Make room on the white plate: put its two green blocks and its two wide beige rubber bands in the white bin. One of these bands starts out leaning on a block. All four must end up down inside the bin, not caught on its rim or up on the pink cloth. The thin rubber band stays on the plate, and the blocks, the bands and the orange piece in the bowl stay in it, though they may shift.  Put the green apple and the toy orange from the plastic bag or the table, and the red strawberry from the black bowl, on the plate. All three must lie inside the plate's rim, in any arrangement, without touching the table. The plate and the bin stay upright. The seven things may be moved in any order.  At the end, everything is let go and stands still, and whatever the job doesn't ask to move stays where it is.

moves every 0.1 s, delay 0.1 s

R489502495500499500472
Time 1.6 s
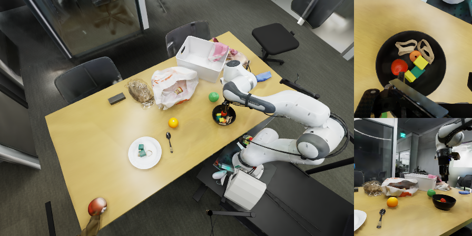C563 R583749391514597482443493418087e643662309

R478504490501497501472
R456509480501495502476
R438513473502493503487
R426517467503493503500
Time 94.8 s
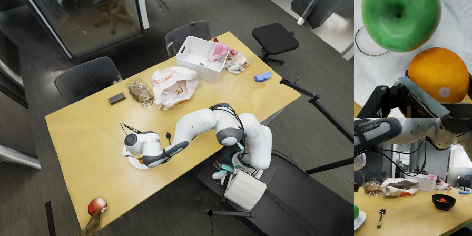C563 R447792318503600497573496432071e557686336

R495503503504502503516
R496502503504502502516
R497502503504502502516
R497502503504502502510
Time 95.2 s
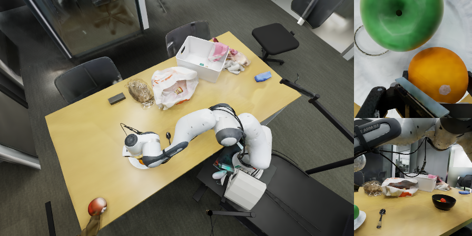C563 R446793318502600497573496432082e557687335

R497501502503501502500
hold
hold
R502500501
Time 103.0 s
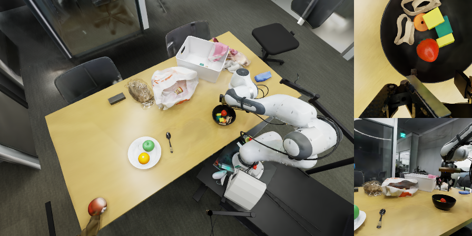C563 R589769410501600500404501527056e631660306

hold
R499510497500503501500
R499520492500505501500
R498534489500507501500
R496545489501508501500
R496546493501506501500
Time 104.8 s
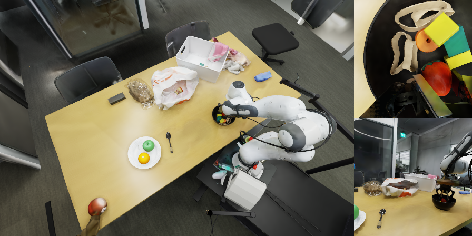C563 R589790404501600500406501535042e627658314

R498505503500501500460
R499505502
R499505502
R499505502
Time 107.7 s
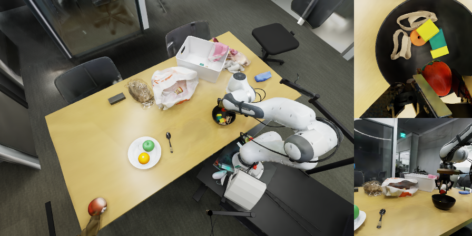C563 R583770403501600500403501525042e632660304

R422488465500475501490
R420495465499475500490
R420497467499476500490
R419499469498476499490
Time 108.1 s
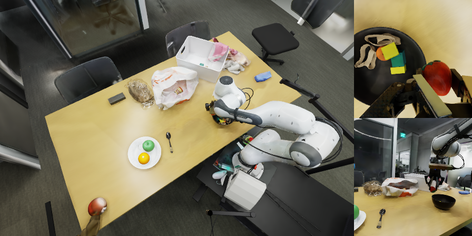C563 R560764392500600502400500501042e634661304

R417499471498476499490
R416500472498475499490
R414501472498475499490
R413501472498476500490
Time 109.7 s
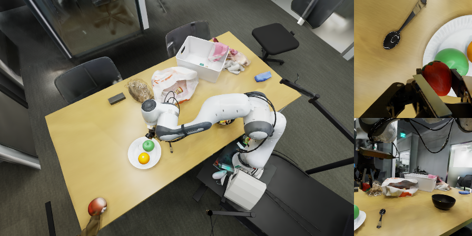C563 R468757349499600500440499420042e586665336

R416531478501477499490
R424545482501480499490
R442561489501487499490
R457570494501492499490
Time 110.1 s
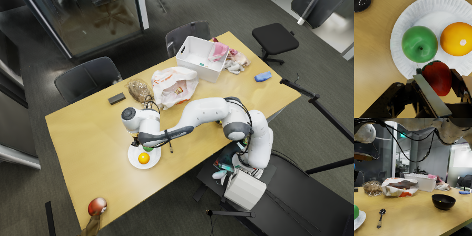C563 R444763339499600499462498407042e564680340

R472569500502496499490
R480563504503498501490
R484550505504498502490
R488540505504498502490
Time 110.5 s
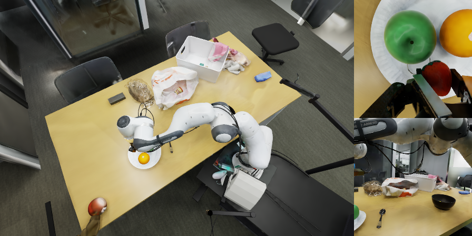C563 R438781337502600497465498406042e554692341

R490530504504498503490
R490524504504498503490
R492518504504498503490
R493515504504498502490
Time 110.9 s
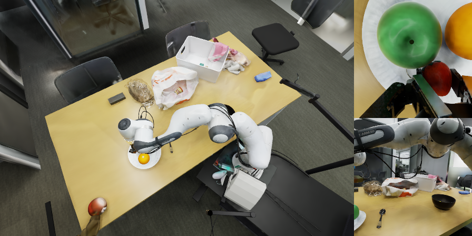C563 R437788337502600496465497406042e552695342

R493512504504498502518
R493511504504498502518
R493511504504498502518
R493511504504498502511
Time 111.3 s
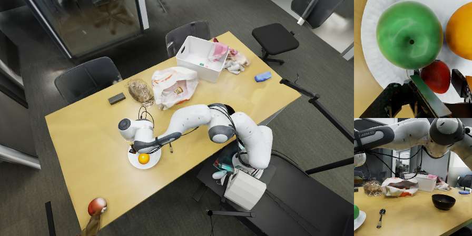C563 R436789337502600497465498406054e552695341

R494510502504499502500
R496507501503499502500
R498503501
hold
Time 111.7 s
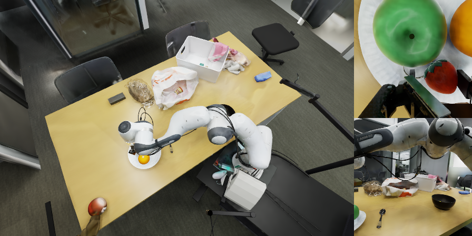C563 R435792338500600500467500406060e551696340

R502499501
R502499501
R502499500
R503499500
R503499500
R503499500
R503499500
R503498500
R502498500
R502498500
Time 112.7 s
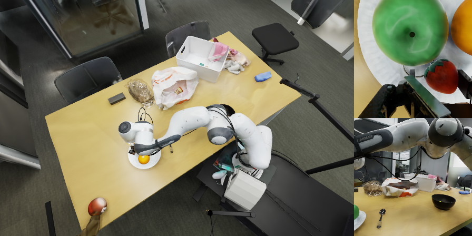C563 R434792338500600500467500406060e551696340

R502498499
hold
hold
hold
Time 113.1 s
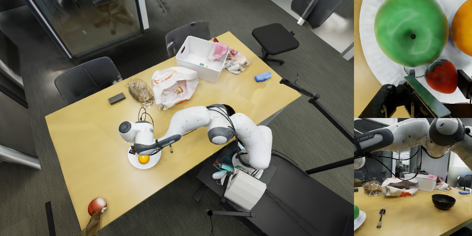C563 R435791338500600501467501406060e552695340

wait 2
R499488500
R499476500
R499456499
R501440499
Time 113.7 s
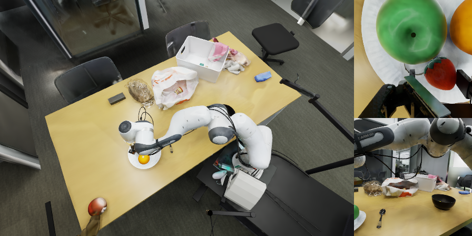C563 R434788339499600501467501406060e552694340

R503438498
R503441497498500497500
R502457496497499497500
R501471496497499497500
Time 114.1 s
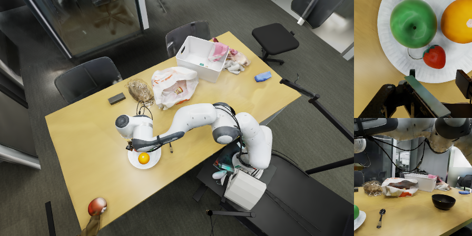C563 R435770339497600502465501406060e555690339

R501486496497498497500
R501495495498498497500
R501499495498498497500
R501499495498498497500
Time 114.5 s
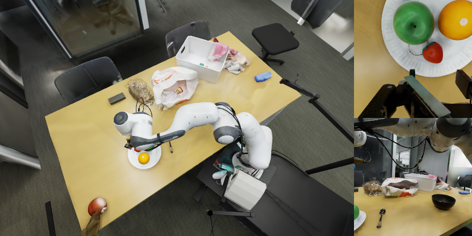C563 R435765339497600502465501406060e556689338

R501499495498498497500
R501499496498498497500
R499499497498498498500
R497501498
R496502500
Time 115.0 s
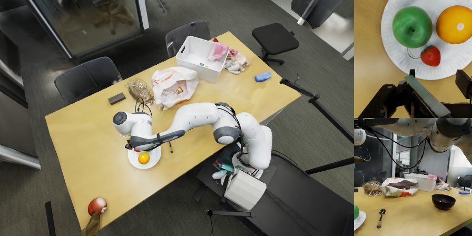C563 R436764338500600501466501406060e556689338

R497503501
R498502501
hold
hold
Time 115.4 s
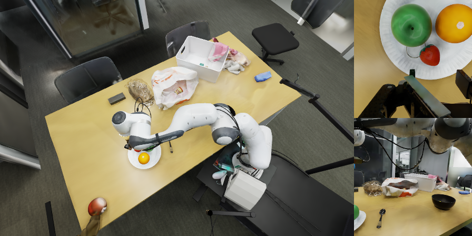C563 R435765338500600500467500406060e555690338

hold
hold
hold
hold
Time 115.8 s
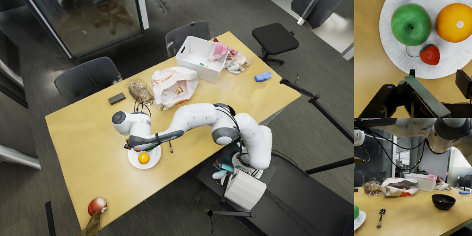C563 R435765338500600500467500406060e554691338

hold
hold
hold
hold
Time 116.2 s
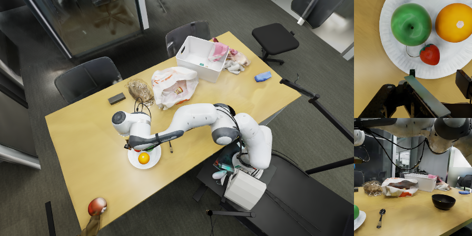C563 R435765338500600500467500406060e554691338

hold
hold
hold
hold
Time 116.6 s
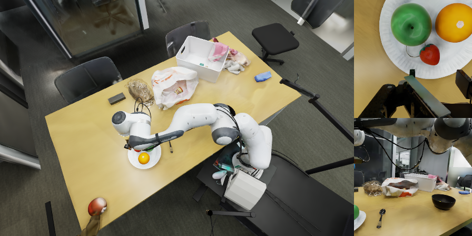C563 R435765338500600500467500406060e554691338

done
